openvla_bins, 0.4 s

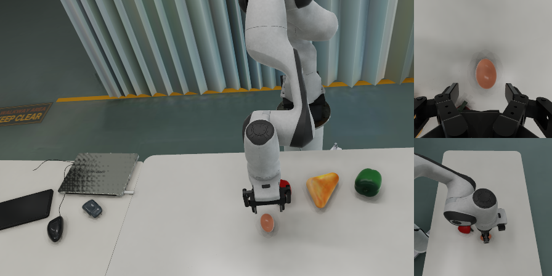R 186 214 1082, 18 71 69, -98 11 14, 68. Camera 1028, -20 -69 -70

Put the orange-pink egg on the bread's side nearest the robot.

126 129 128 128 127 128 204
